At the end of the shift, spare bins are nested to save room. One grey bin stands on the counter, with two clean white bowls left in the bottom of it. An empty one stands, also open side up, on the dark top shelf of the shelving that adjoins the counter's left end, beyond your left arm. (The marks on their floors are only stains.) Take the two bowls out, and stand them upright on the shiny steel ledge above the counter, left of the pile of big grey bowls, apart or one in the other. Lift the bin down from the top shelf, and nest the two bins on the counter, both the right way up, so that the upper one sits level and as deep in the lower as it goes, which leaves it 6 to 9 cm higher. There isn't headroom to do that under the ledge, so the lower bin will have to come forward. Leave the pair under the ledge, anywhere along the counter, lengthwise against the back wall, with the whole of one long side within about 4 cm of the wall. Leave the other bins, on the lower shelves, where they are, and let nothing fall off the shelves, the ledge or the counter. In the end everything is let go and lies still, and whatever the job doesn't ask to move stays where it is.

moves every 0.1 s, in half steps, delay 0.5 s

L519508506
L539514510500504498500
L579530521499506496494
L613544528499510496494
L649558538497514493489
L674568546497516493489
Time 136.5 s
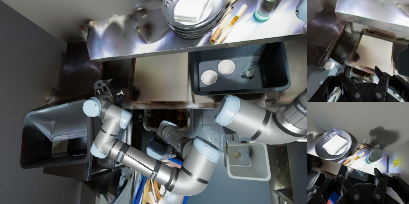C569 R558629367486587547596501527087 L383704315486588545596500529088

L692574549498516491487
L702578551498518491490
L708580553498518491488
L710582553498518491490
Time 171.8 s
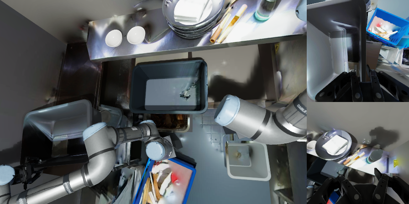C569 R558629367486587547596501527087 L282687210498599516513516402037

hold
hold
L500518502500500500507
L500536502500500500507
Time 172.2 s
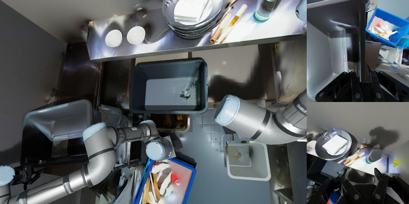C569 R558629367486587547596501527087 L282687210498599515513515402037

L499564506500500500508
L498584510500498502508
L499602514
L498612518
L498608518
L500600518
L501580516
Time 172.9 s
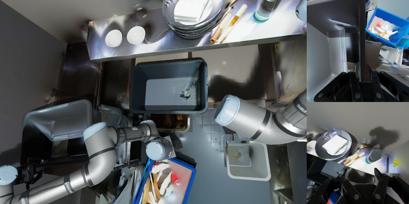C569 R558629367486587547596501527087 L281691210499599515513515402043

L499564514
L499542512
L500526508
L501514506500502500460
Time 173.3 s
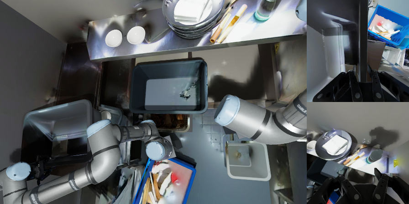C569 R558629367486587547596501527087 L281704211498599515514515402045

L501506506500502500460
L499502504500502500460
L499500504
L500500502500500500464
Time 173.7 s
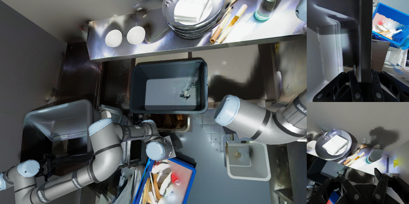C569 R558629367486587547596501527087 L281712212498599515514515402045

L500500502500500500479
L500500500500500500491
L500500500500500500491
L502490500500500500491
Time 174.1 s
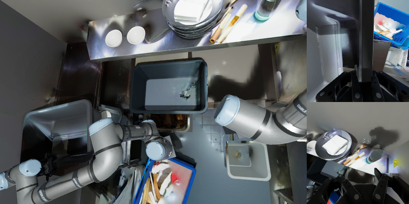C569 R558629367486587547596501527087 L281714213498599515513515402028

L504478501
L508460502
L508444500500498500491
L511436498
L511430498
L511438498
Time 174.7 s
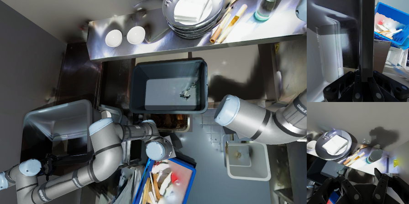C569 R558629367486587547596501527087 L281714213498599515513515402009

L509444498
L507460497
L502474498
L500484498
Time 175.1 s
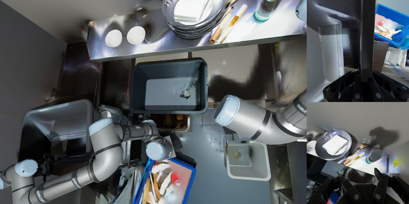C569 R558629367486587547596501527087 L282708213499599515513515402010

L500492498
L498494498
L498496498
hold
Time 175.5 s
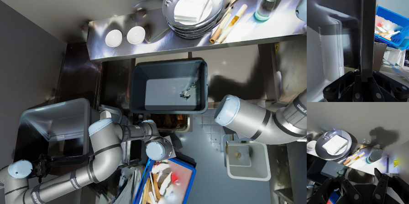C569 R558629367486587547596501527087 L283702213499599515514515402010

hold
hold
hold
hold
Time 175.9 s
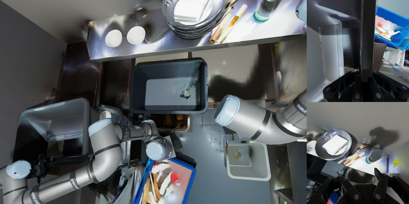C569 R558629367486587547596501527087 L284700213499599515514515402010

hold
L512496509
L523492515
L547484530498500500490
L565474542
L590464558496502501490
L610458569494502501490
L628452579492504500490
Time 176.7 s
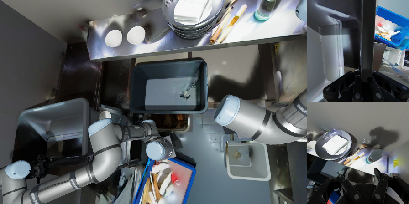C569 R558629367486587547596501527087 L284700213498599515514515402010

L641450586492504498490
L651452590492506498490
L658454591492506498490
L664458592490508500490
